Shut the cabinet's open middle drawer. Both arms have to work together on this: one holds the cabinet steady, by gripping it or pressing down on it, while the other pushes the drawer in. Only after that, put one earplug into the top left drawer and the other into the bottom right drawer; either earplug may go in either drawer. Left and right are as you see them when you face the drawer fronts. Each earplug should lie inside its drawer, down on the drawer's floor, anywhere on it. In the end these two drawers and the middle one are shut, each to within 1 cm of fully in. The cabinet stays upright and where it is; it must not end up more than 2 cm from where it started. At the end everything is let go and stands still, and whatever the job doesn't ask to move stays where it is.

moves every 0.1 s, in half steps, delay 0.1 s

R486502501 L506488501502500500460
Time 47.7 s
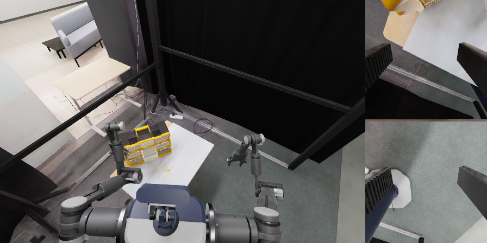C550 R595789384500600499600500494075e616756328 L386777393499600491600501491075e405752351

R476506502 L512478505504500500460
R444508507504498500500 L525454508508500499460
R419512511506496500500 L535434511510500499460
R391516513506494500500 L541424515512500499476
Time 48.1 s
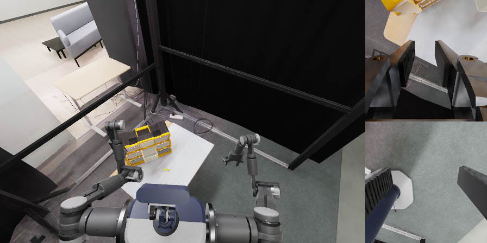C550 R587790385500600501600500495075e611758329 L389770393499600494600501491017e407748353

R371518515508494499500e433508516 L543422514514500497492
R363516513510490499500e433506514 L550432528514502497500
R367514513512488499500 L553444540514502499500
R366512509514488501500 L557468553512504499500
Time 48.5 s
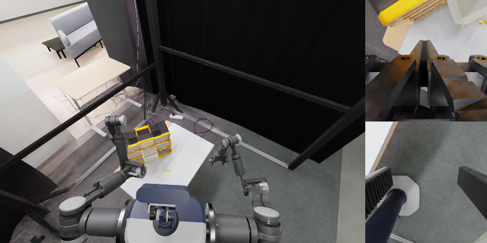C550 R560794389501600508600499500075e597760331 L398755397500600502600500491000e413739358

R366512505516488501500 L560488565512504499500
R368512503520486502500 L560498567510504499500
R367510499520482502500e451506492 L556502568510506499500
R373508494522482502500e461504491 L554502568510506499500
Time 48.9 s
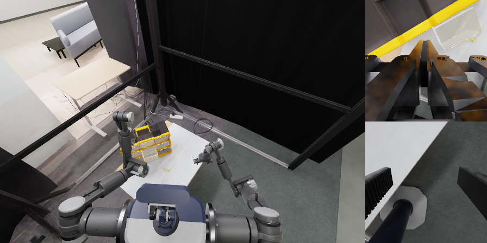C550 R532796391498597522600500509075e582762331 L410752411502599511599500488000e418734359

R379506496526480502500 L556502568510506499500
R381504492529478506500 L552502566510506499500
R383504488531476507500 L549502562508504499500e485488513
R388504483531476507500e498514478 L538502545506502500500e477492514
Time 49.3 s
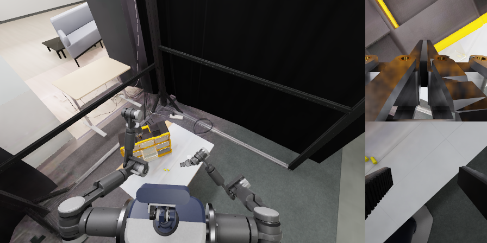C550 R506796392490590542597500524075e575764327 L421752425504598518599499484000e418732361

R392504481533476509500e511512483 L519502531
R400500484535472513500 L509500515
R404502480535472515500 L504498504
R412504477536472517500 Le465508509
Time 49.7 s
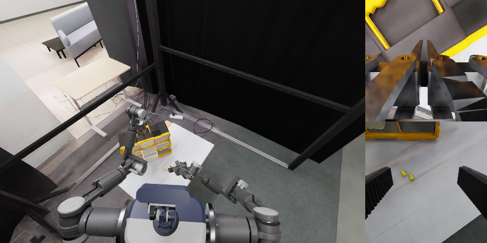C550 R478794389468571562589500546075e578768321 L425752431504598520599500483000e414730363

R413502473536470519500e552514474 L504502502e455508512
R423502472536470523500e560510477 L490502505
R428502474536468525500
R444506479530474522500 L506500498
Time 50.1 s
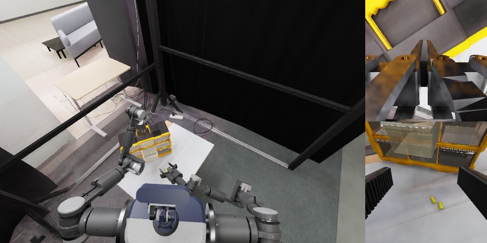C550 R458791384440542568575501566075e587772315 L425752431503598520599500483000e409730364

R454510480524478520500 Le451502512
R469508487515486513500 Le445502513
R487512493506492505500 L486502503
R494504497502496504500
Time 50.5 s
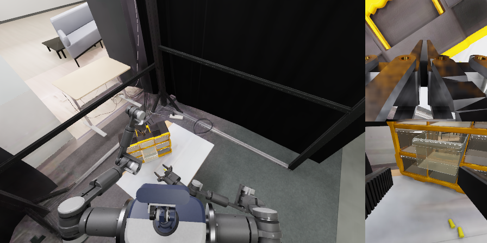C550 R450791380427526564566501575075e592774310 L424752431503598520599501483000e405730365

R502504502 L506502498
L504500498
hold
hold
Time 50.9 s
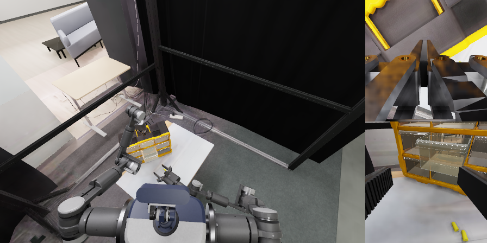C550 R450792380427526564566501575075e592774310 L425752431503598520599500483000e404730366

hold
hold
hold
hold
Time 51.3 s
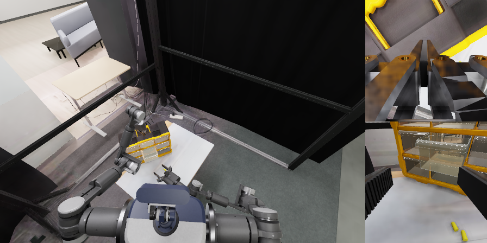C550 R450792380427526564566500575075e592774310 L425753431503598519599500483000e404730366

R495506508500500498460 L504512500
R487512517498500498460 L506522501
R482514526498502496460 L506526500
R478516530498502496460 L506524500e468512501
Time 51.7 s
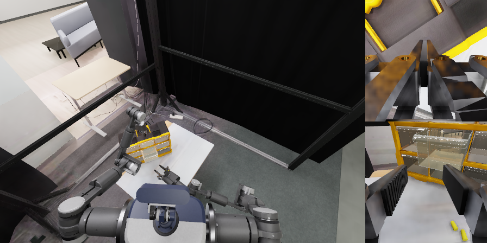C550 R449795383428528564567500575034e590773312 L426755431503598520599500483000e403732365

R475514532496502496476 L502518500e460508503
R475516532496502494492 L490512501
R475514532498500494500 L496508500
R477514532498500496500 L500506500
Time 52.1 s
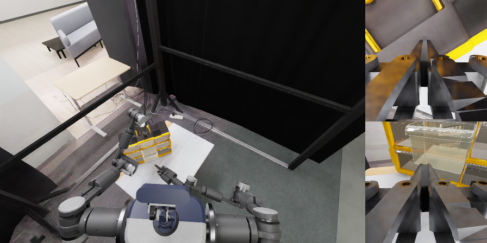C550 R444799389430533564568500574000e584771317 L426758431503598520599500483000e399733365

R480512530498502496500 L500506500e474500504
R482510524 L500506500e468500505
R489504511 L492506501
L496504500
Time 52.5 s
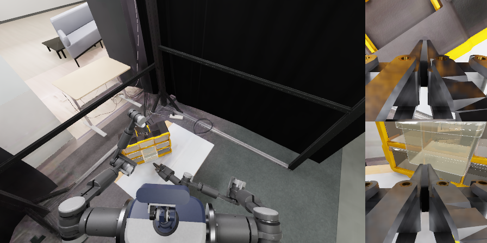C550 R440802394432536564568500573000e578769320 L427759432504598520599500483000e395733366

hold
Le488500501
Le488500501
L496504500
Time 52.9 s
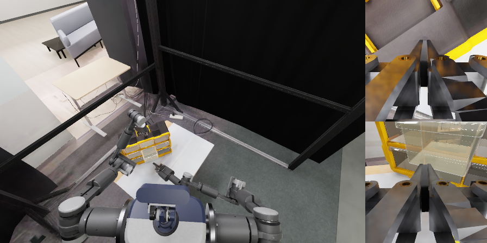C550 R440802394432536564568500573000e578769320 L427759432504598520599500483000e394733366

hold
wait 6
R495500512
R490498523
R482496544
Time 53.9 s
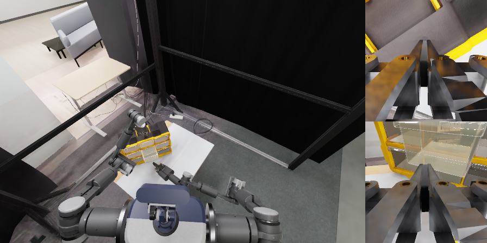C550 R440802396432536564568500573000e577768322 L427759432504598520599500483000e394733366

R475496560
R473494566
R473494566
R473494566
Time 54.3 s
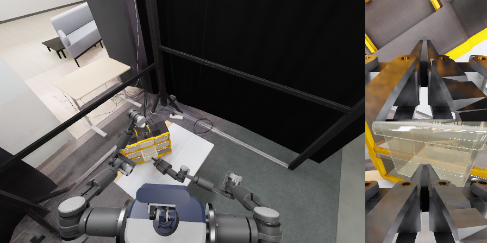C550 R435802408432536564568500573000e571762328 L427759432504598520599500483000e394733366

R473492566
R478494552
R483494538
R488496523
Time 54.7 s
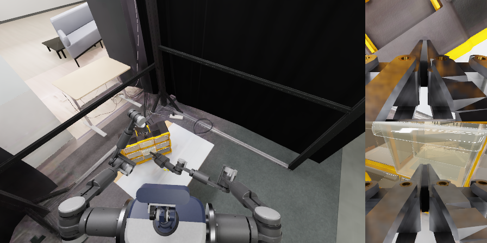C550 R430801420432536564568500573000e563755335 L427759432504598520599500483000e394733366

R491496515
R497498508
hold
hold
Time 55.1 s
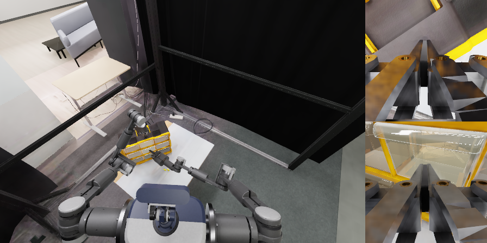C550 R429801423432535564568500573000e561753336 L427759432504598520599500483000e394733366

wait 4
R505500488 L500500500
R510500475 L500500498
R518502456 L498500498
R529506443498502500500 Le482496503
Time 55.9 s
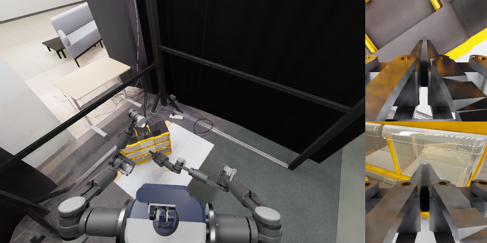C550 R430800419432535564568499573000e563755335 L427759432504598520599500483000e394732366

R537516465498510502500 Le478496504
R541524491500514502500 L494500502
R557542511502524504500 L498500500
R570552526504532506500e468568386
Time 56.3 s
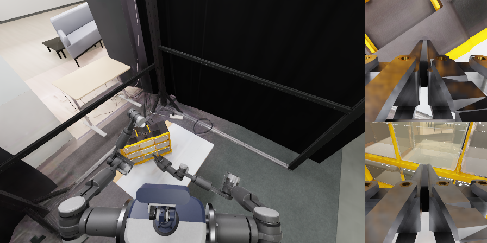C550 R438803415437533570574498567000e566765324 L427759432504598520599500483000e391732367

R578564526500536506500
R581566527500538506500 Le482496503
R570560524502534506500 Le480496504
R560556517500530506500 L494500502
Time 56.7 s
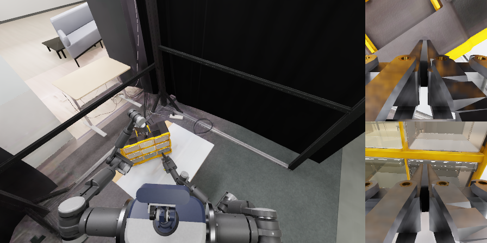C550 R456813424457527586589498545000e556775301 L427759431504598520599500483000e390731367

R539542509498520504500
R518526502498512502500e495494512
R506508503e512498523
R498496504
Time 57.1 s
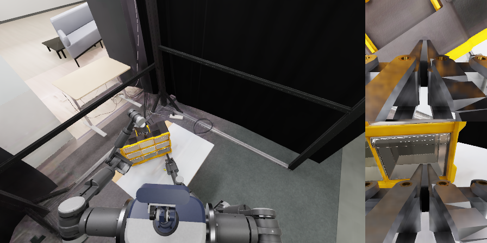C550 R463821426468526591595502532000e546774293 L427759432504598520599500483000e389731367

hold
hold
hold
R497500512
R492500523
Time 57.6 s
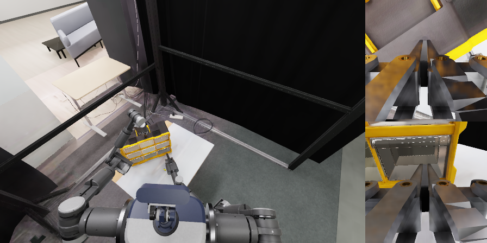C550 R463821427468526591595501533000e546774295 L427759432504598520599500483000e389731367

R489498535
R484496544e493472565
R487488535e501476558
R488478527
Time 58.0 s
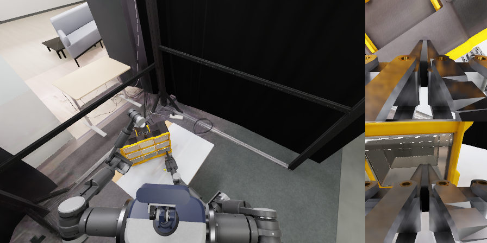C550 R462821434469527591595501532000e545770303 L427759432504598520599500483000e389731367

R495478514
R498480504
R507488489
R512496477e533518491
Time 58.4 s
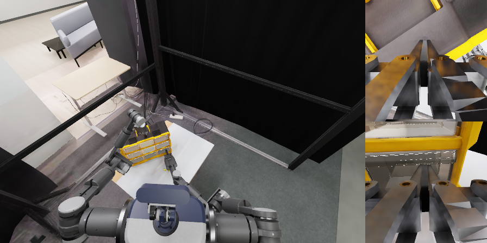C550 R461818435468527591594500533000e547770305 L426759432504598520599500483000e389731367

R519500458e549526482
R522496446
R523498440
R523500440
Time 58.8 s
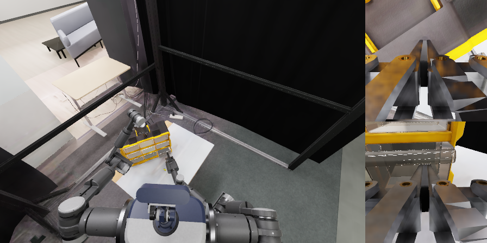C550 R465818426469527591595500533000e554775300 L426759432504598521599500484000e389731367

R525502440e551522468
R525500440e552520472
R518498452
R513500465
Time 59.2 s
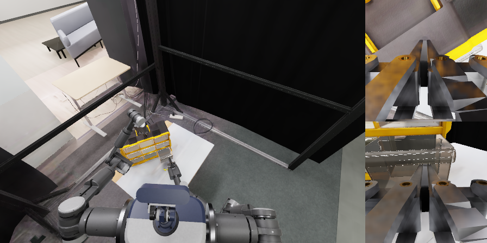C550 R470818414469527591595500532000e563779293 L426759432504598521599500484000e389731367

R505510484
R502520496
R500524498
R500524498
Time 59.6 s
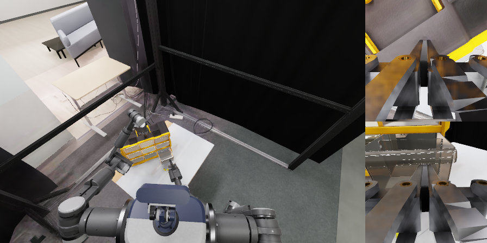C550 R471819411468526591595500533000e565780290 L427759432504598520599500483000e389731367

R500514500e501498512
R500504500e505498512
hold
hold
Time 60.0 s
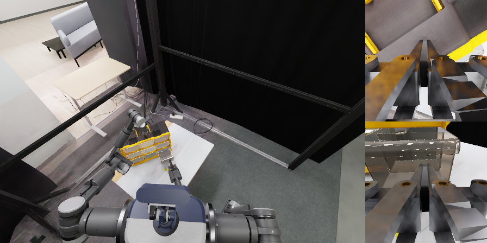C550 R470821411468526591595500533000e565780291 L427759432504598520599500483000e389731367

hold
R503502488
R508502477
R511504467496496498500
R513506463494494497500
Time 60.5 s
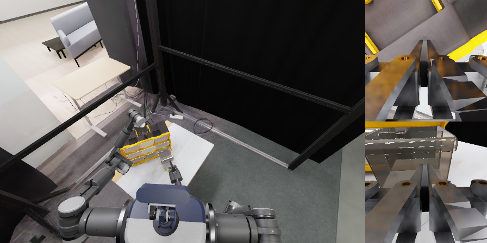C550 R471822408468527591594500533000e567780291 L427759432504598520599500483000e389731367

R510506475483486493530
R501508484473476488530
R503498494466468483524
R502496496460462475506
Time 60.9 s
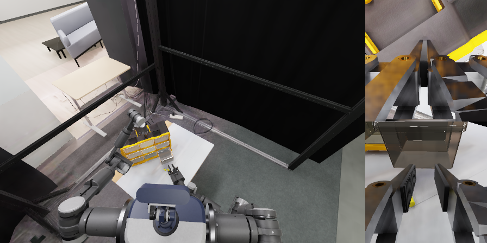C550 R471825401458544579589501546026e579778299 L427759432504598520599500483000e389731367

R502490502461458469500
R502488504463456465500
R503488510467458461500
R499490510471460460500
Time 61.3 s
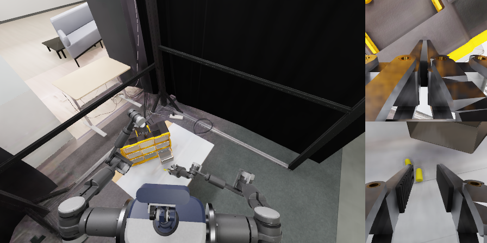C550 R471827396453576545570501572029e588758332 L427759432504598520599500483000e389731367

R488488505477466466500
R488492501481472469500
R488494499486482479500
R488494501493490489500
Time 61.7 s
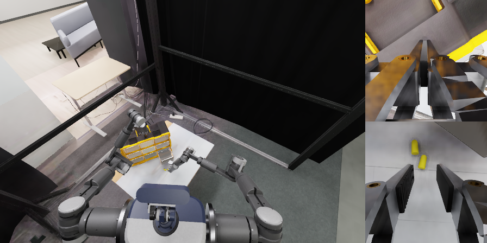C550 R471827395467592519550500587029e575742347 L427759432504598520599500483000e389731367

R494496500498494494500
R496496500
hold
hold
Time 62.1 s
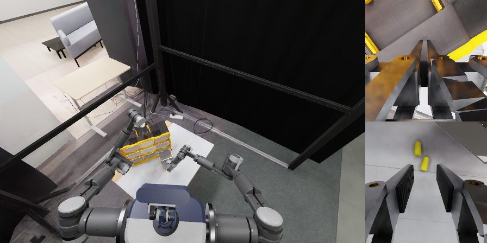C550 R470827396470594516547500588029e569739348 L427759432504598520599500483000e389731367

hold
R498512502
R494524504
R488536505
R486548505
R488542501
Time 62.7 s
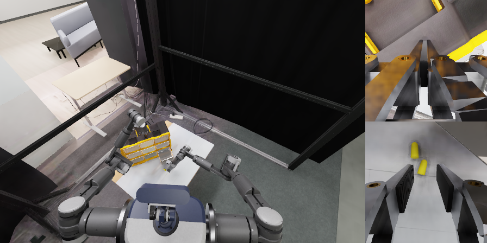C550 R468832397470594517547499588029e566740347 L427759432504598520599500483000e389731367

R492532499
R494520499
R498512496
R500504498500500500479
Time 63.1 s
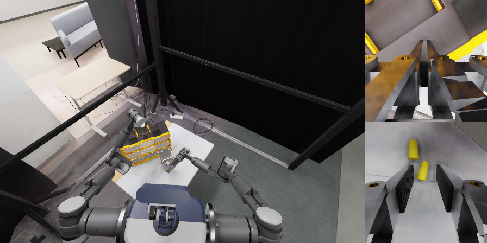C550 R467838398470594516547500588029e562742345 L427759432504598520599500483000e389731367

R500502500500500500479
R502500500500500500488
R502496498500500500505
hold
